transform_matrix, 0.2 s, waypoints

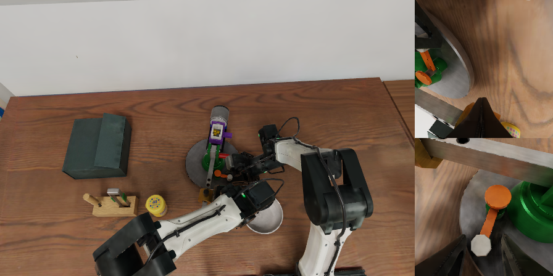R 332 -94 36, -5 76 -65, 100 8 1, 36. L 249 -40 67, 43 21 -88, -90 21 -38, 0. Camera 55 -3 819, 48 -3 -88, -6 -100 -1
right matrix: -0.056 0.997 -0.054 0.332 0.646 0.077 0.760 -0.094 0.762 0.007 -0.648 0.036; gripper: 0.036
left matrix: -0.110 -0.898 0.426 0.249 -0.955 0.215 0.206 -0.040 -0.276 -0.384 -0.881 0.067; gripper: 0.000

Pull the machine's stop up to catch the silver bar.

right matrix: -0.067 0.996 -0.054 0.331 0.645 0.085 0.760 -0.094 0.761 0.016 -0.648 0.035; gripper: 0.008
left matrix: -0.110 -0.898 0.427 0.249 -0.955 0.215 0.206 -0.040 -0.277 -0.385 -0.880 0.067
